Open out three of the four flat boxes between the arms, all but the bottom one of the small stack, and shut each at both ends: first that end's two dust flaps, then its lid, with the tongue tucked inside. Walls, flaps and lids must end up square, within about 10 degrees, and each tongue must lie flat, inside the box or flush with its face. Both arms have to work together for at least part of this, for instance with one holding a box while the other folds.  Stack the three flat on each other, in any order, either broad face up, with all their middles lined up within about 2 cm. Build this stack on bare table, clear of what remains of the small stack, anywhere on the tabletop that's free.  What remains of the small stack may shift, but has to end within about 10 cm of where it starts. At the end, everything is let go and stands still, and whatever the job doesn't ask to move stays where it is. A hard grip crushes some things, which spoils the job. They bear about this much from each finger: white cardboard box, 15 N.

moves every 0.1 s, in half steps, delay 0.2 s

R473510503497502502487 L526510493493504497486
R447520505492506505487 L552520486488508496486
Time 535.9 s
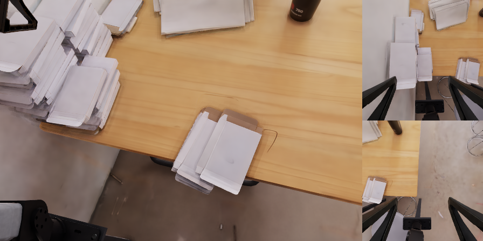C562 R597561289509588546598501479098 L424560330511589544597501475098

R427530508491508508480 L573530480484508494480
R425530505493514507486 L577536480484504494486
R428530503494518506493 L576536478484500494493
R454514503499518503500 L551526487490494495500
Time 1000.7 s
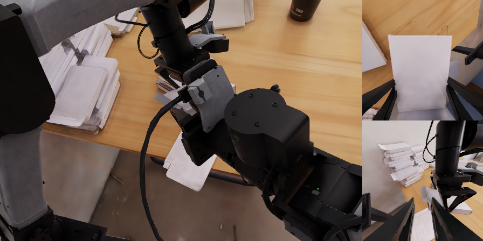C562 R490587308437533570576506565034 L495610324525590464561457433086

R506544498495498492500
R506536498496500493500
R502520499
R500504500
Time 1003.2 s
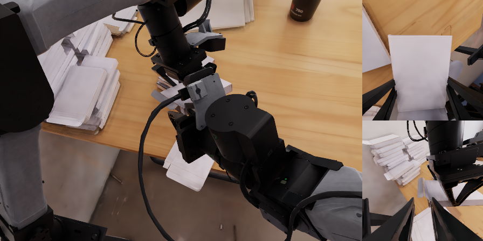C562 R488598311441539571580521555034 L493611325524591466561459432086

R471496485498494508500 L508498495
R475506483497494507500 L507498496
R479514482495494503500 L491504515505498504500
R483520480492494503500 L483508525509496506500
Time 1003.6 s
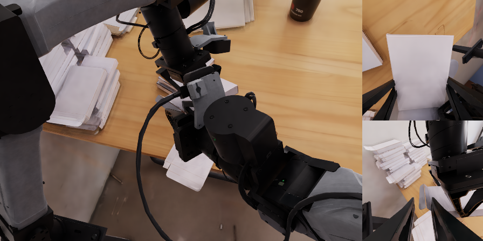C562 R487596312440535572580523555034 L496609322527588462558453434086

R487524480492494503500 L482508523510496508500
R489528479492494503500 L482508521507498507500
R491530478491494501500 L485508517507500507500
R492530479490494499500 L486506516506500506500
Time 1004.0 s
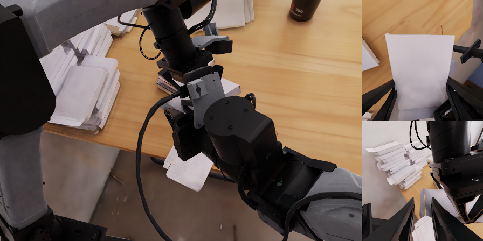C562 R486596312440533572580524556034 L496609321527588462559453434086

R494528483491494501500 L489508512505500504500
R492524484491494501500 L493506507
R493522485493496500500 L497506502
R494518487493496500500 L497504499
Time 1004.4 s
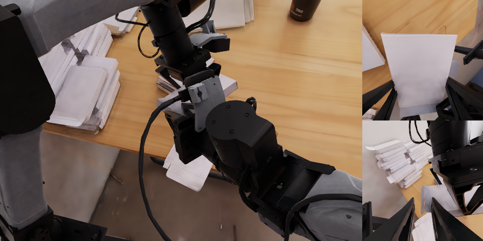C562 R486598311439534571579524556034 L495609323525590464560456433086

R495518489493498500500 L499504498
R495518489493498500500 L499504498
R495518489493498500500 L499504498
R495516489493498500500 L500504496
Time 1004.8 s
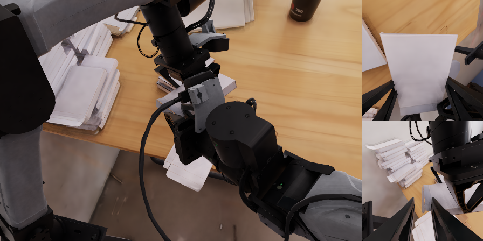C562 R486598311438534571579524557034 L495610324525590465561457433086

R494514490 L500502496
R495508492 L500502496
R497504495 L498502494
L500502496
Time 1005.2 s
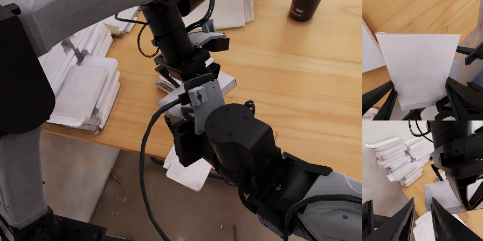C562 R486600310438536570578526556034 L495610324525590465560457432086

R501496502 L500502496
R502492503
R502492503
R502492503
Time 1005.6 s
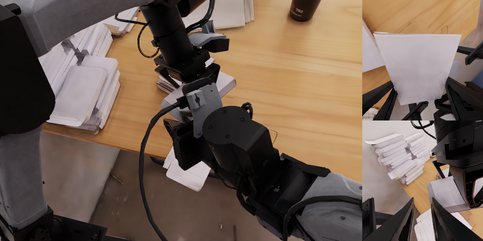C562 R485601309437537568578527557034 L495610324525590465560457433086

R502492503
R502492503
R499492503
R499492503
R495496496515498498500
R490498488527494495500
R485508481533490481500
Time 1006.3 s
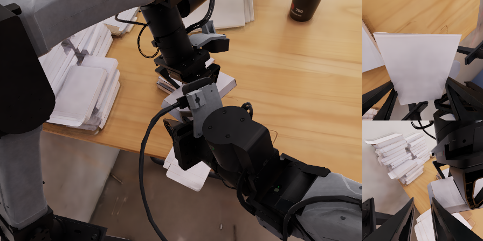C562 R485601309437536569578527557034 L495610324525590464560457433086

R488526477529490467500
R494530483526492467500
R498526489527492471500
R505530497518496479500
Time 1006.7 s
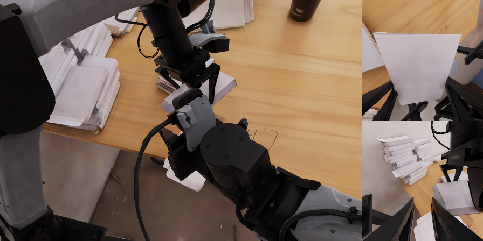C562 R482600305435530569575514565034 L495610324525590464560457433086

R509534499511498484500
R511526502506500491500
R512520504506500494500
R513516509
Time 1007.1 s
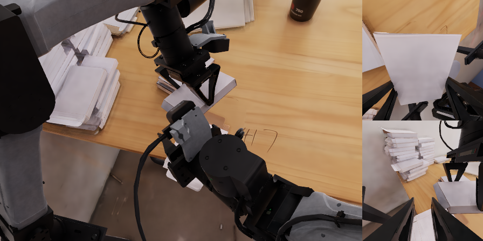C562 R482604304435530570574502568034 L495610324525590464560457433086

R513516509
R510514508
R511512510
R512512511
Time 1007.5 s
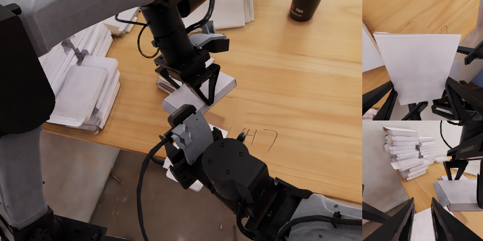C562 R483605304435530570573501568034 L495610324525590464560457433086

R514510510
R514510510
R512508511
R509506511
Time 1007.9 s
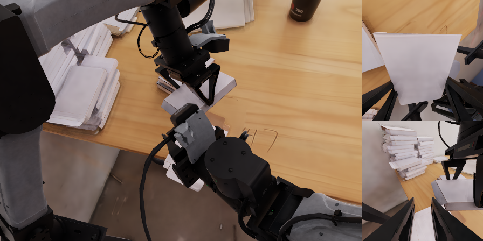C562 R484606305436530570574500567034 L495610324525590464560457433086

R508506509
R507506507
R507506507
R507506507
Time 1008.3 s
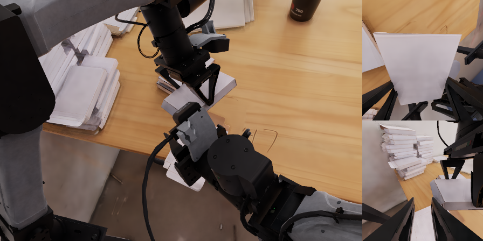C562 R485606305435530570574500568034 L495610324525590464560457433086

R507506507
R506508506
R504506502
hold
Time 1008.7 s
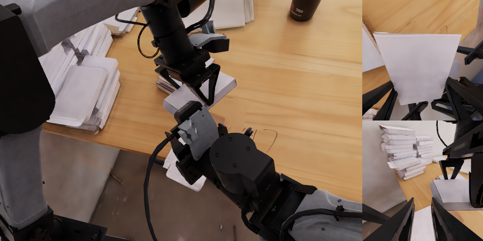C562 R485606306436530570574500568034 L495610324525590464560457433086

hold
hold
hold
R501500502501500502500
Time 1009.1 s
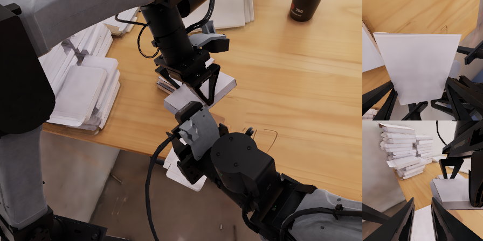C562 R485606306436530570573499568034 L495610324525590464560457433086

R504502502507500503500
R504504502
R506510501
R506506501
R504502502
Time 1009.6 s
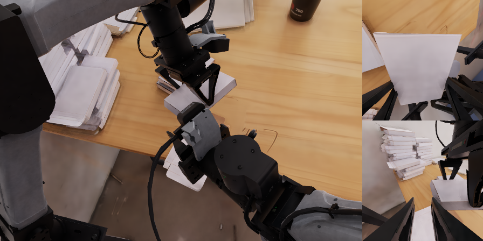C562 R486607306435527571573498568034 L495610324525590464560457433086

hold
hold
hold
hold
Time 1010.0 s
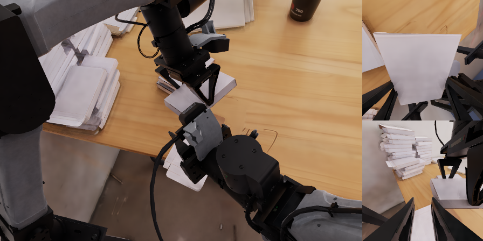C562 R487607307435527571573498568034 L495610324525590464560457433086

R501500502
R504500502
R504500502
R504500502
hold
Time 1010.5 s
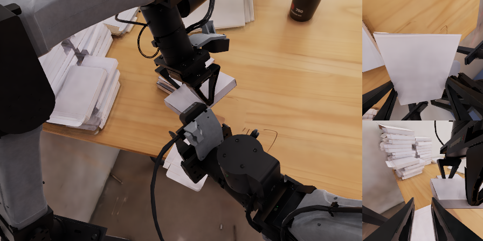C562 R487607307435527571573498568034 L495610324525590464560457433086

hold
hold
hold
hold
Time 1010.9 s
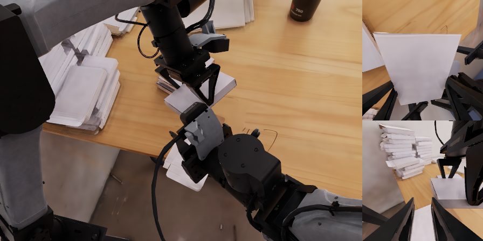C562 R487607307435527571573498568034 L495610324525590464560457433086

hold
R502498503
R502498503
R502498503
R502498503
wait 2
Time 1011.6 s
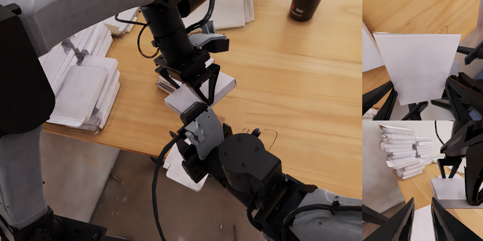C562 R487607307434527570573498569034 L495610324525590464560457433086

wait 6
R499498491
R495496482
R503492472
R512490466
R512480466
R506476468
R501478468
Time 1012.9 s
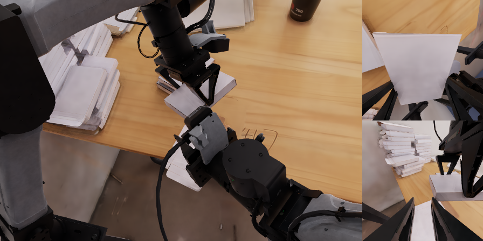C562 R490608305436529572574497567034 L495610324525590465560457433086

R499484468
R497486469
R497486469
R495484470498496504500
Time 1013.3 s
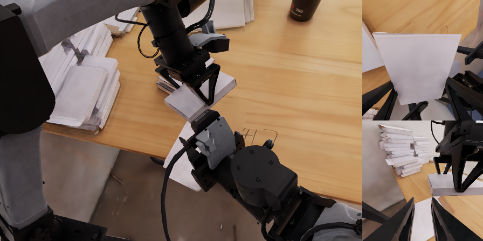C562 R492607303437528573575497566034 L495610324525590465560457433086

R490486473498496504500
R489486479499494506500
R487490480499494506500
R487490480499494506500
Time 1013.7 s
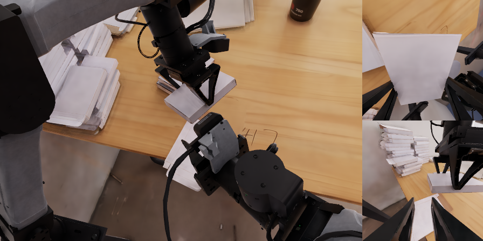C562 R493606301438528573575496566034 L495610324525590465560457433086

R488490481499494506500
R488490481499494506500
R489490483499496506500
R491492489
R496496493
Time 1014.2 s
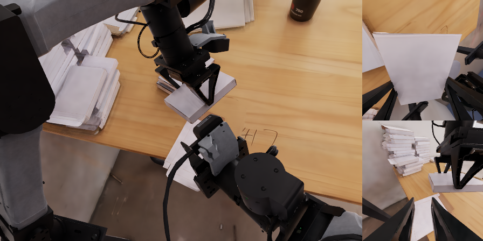C562 R492605300436528572574497567034 L495610324525590465560457433086

hold
hold
hold
hold
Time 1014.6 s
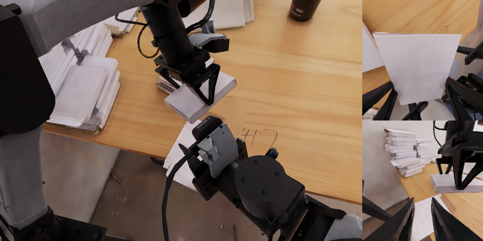C562 R492605299436527572574498567034 L495610324525590465560457433086

hold
L494498520506494510500
L488496541515490519500
L484494572522486527500
L479498594525484529500
L477506583522486527500
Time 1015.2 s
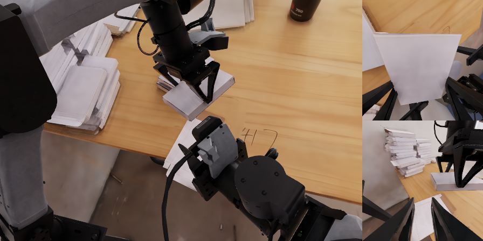C562 R492605299436527572574498567034 L494609326522592468563461433086

L472514586522484527500
L472514591523484528500
L476512582522486524500
L475524577522486524500
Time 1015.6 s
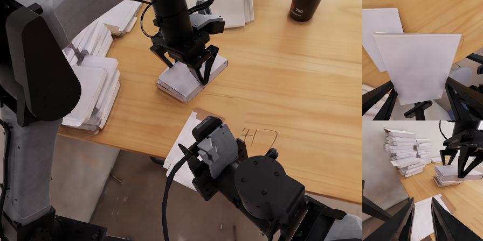C562 R492605299436527572574498567034 L491608339511597479571478434086

L475530568521486525500
L477532564518486524500
L478530552514488522500
L482530540511492514500
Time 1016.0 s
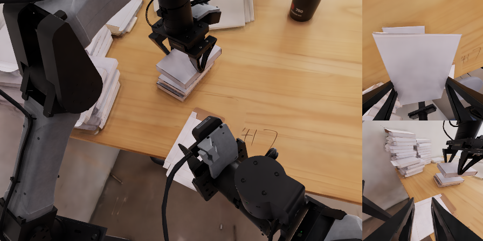C562 R492605299436527572574498567034 L489611348503599487576489436086

L486528530510494508500
L488526522507494507500
L487524513504496507500
L490514514505496504500
